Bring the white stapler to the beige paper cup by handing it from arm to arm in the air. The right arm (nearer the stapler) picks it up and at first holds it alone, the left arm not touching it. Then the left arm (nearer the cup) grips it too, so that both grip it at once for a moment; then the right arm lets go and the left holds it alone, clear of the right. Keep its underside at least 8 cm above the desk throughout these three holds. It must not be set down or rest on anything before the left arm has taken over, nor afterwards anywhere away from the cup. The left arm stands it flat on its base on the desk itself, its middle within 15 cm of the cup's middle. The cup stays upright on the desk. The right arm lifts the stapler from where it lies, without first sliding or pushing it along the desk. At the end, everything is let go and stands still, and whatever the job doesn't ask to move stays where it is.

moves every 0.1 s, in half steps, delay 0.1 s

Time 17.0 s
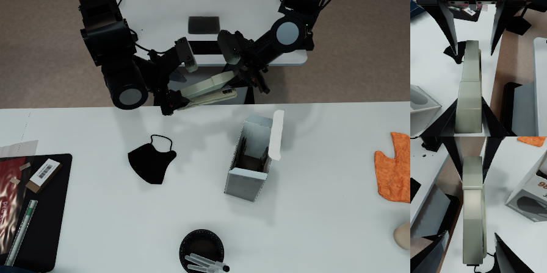C563 R486634349567571520526502404063 L509634355427565479471500596028

R448460505502528486500 L559504521
R452464505504534482500 L565504526
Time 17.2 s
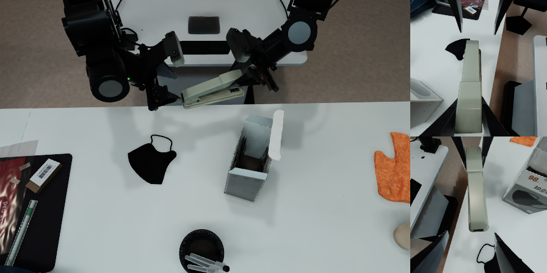C563 R480631349571569514518501402063 L515634356428565478471500596028

R452462501502534482500 L567504526
R450462501502532482500 L565504526
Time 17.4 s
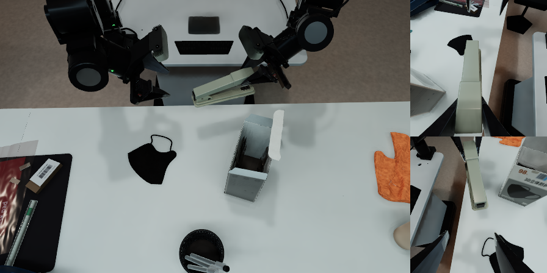C563 R475627350575566505506501400063 L522634357428565477470500595028

R456470503502522488500 L567504524
R464476503502512490500 L567504524504502500490
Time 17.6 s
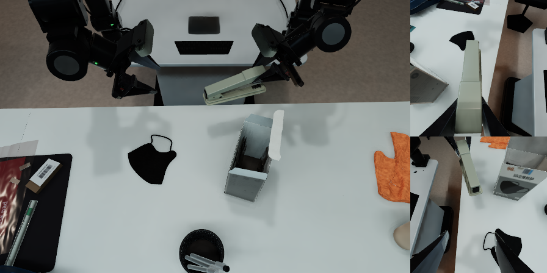C563 R469624349578563498496500400063 L529634358428565477470500595028

R476484503502504494500 L565504522504498500490
R484488508 L564500520504496502490
